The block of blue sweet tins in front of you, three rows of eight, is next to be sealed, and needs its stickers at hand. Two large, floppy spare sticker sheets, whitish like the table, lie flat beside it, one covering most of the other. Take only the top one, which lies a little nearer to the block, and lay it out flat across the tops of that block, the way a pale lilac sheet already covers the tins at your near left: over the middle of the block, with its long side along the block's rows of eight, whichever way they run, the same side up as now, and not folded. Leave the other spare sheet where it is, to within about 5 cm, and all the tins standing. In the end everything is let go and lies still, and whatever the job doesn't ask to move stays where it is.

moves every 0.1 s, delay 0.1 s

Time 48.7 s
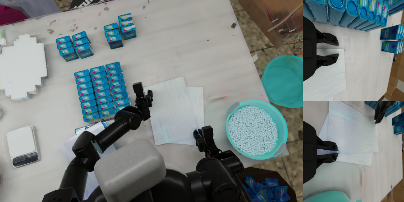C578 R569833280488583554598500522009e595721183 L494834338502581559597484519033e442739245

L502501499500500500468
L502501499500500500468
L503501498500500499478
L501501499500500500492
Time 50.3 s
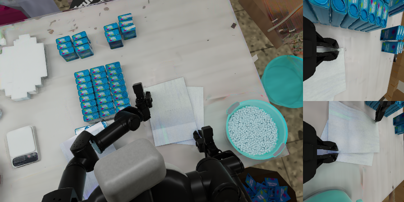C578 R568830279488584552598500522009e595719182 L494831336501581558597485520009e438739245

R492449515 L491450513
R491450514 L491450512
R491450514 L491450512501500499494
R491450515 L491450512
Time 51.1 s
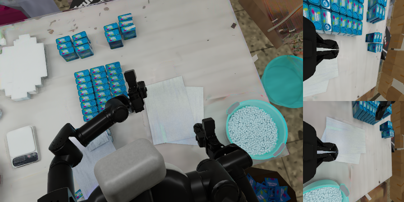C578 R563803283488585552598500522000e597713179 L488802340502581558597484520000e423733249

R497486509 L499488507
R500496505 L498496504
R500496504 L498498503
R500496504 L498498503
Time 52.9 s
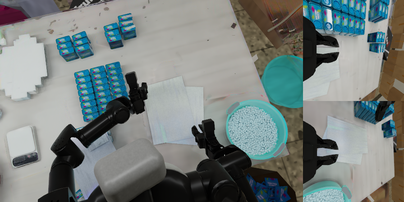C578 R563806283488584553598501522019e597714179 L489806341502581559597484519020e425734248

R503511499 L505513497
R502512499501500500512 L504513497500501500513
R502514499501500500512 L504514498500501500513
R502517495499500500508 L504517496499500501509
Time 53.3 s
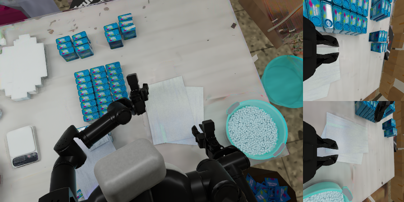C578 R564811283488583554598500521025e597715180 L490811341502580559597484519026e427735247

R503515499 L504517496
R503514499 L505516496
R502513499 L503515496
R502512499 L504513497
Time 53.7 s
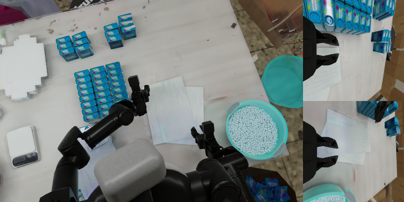C578 R565816283488584554598500521030e597716181 L490817341501581559597485519031e430736247

R501511499 L504512497
R501510499 L503511497
R501509499 L503510497
R501508499 L503509497
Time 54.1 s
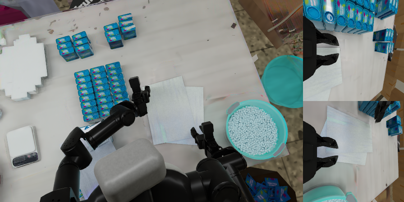C578 R565820283488584553598501521030e596718182 L491821340501581559597485519031e432737247

R501507499 L503508497
R501507499 L503508498
R501507499 L502508498e501498503
R501506499 L503507497e501498503
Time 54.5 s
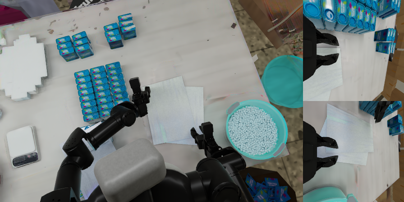C578 R566823283488584553598500521030e596719182 L491824340501581559597484519031e434737247

R500505499 L502505499
R501505499 L503505499
R501506499 L502505499
R501506499 L502506498
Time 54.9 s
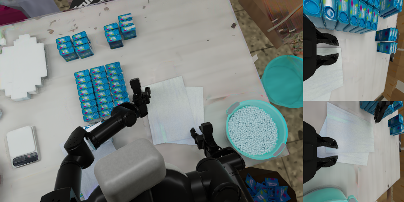C578 R566825283488584553598500521030e596719183 L491826340501581559597485519031e435736247

R500506499 L502506498
R500506499 L503507497
R501506499 L503506497
R501506499 L503506497
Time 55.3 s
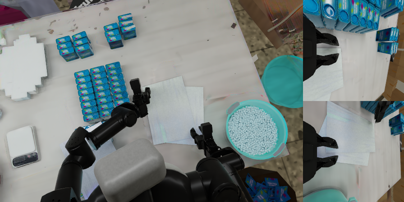C578 R566827283488584553598500522030e595720183 L491827340501581559597485519031e436737247

R501504499 L503505498
R500502499 L502504498
L502502498
L502501498
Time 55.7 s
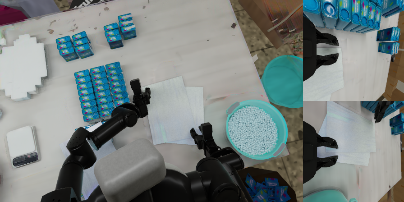C578 R566828283488584553598500522030e595721184 L491829340501581559597485519031e437737247

L503501498
L503501498
L502501498
hold
hold
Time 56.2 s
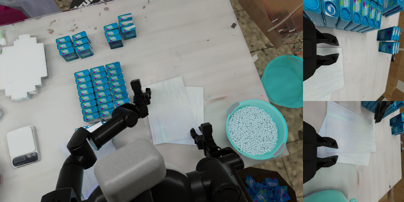C578 R566828282488584553598500522030e595721184 L492829340502581559597485519031e437737247

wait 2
R500502500
R500504499
R499505499
R499505499
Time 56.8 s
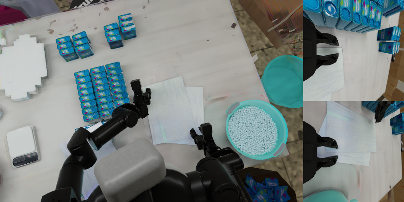C578 R566829282488584553598500522030e595721184 L492829340502581559597485519031e437737247

R499502500
R500502500
R500504500
R500505500
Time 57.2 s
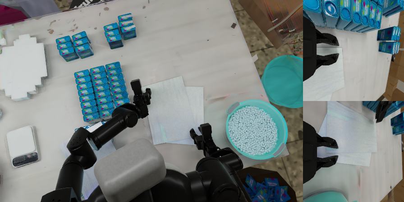C578 R566830282488584553598500522030e595722184 L492829339502581559597485519031e437737247

R499504500
R500504500
R500504500
R500503500
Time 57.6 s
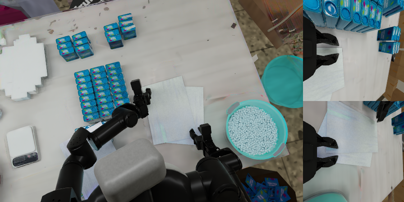C578 R566832282488584553598500522030e594723184 L492829339502581559597484519031e437737247

R499503500
R500504500
R500504500
R500500500
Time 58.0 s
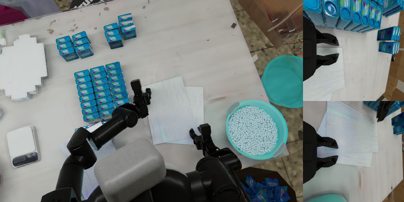C578 R566833282488583554598500522030e594723185 L492829339502581559597484519031e437737247

R500500500
hold
hold
R500500499500500500470
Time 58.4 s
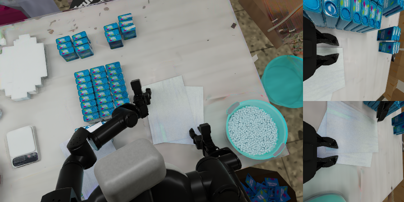C578 R566833283488584554598500522030e594723185 L492829339502581559597484519031e437737247

R500500499500500500470
R502501499500500500480
R501502498500500500493
R501501498500500500493
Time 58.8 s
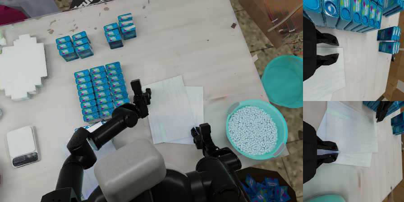C578 R565833283487583554598501522009e594723185 L492829339502581559597484519031e437737247

R501501498500500500493
R501501499
hold
hold
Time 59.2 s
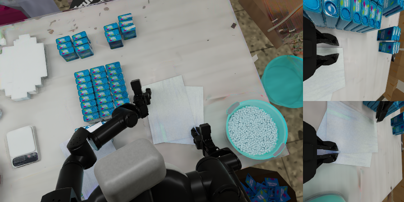C578 R565833283487583554598501522009e594723185 L492829339502581559597484519031e437737247

hold
L500503500
L501505499
L501507498
L502507499
L501507499
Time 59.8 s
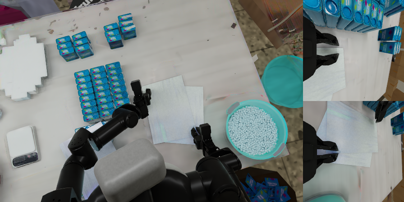C578 R565833283487583554598501522009e594723185 L492831339501581559597485519031e438737247

L501505499
L501505499
L501505500
L501506500
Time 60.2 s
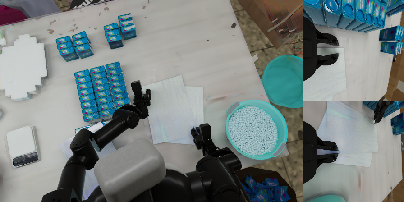C578 R565833283487583554598501522009e594723185 L492833339501581559597485519031e440737247

L501506500
L500506500
L500500500
L500500500500500500500
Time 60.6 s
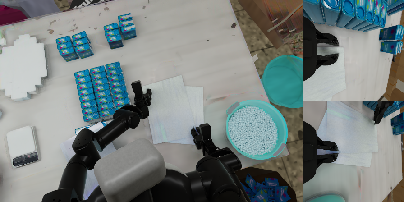C578 R565833283487583554598501522009e594723185 L493834340502580560597484519032e441737247

hold
hold
L499501500500500500469
L499501500500500500469
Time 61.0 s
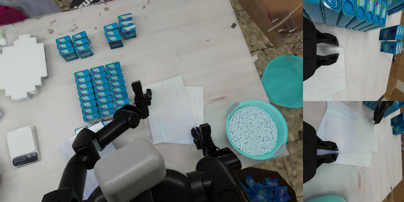C578 R565833283487583554598501522009e594723185 L493834340502580560597484519027e441737247

L500501500500500500478
L501501499500500500492
L500501499500500500492
L500500499500500500492
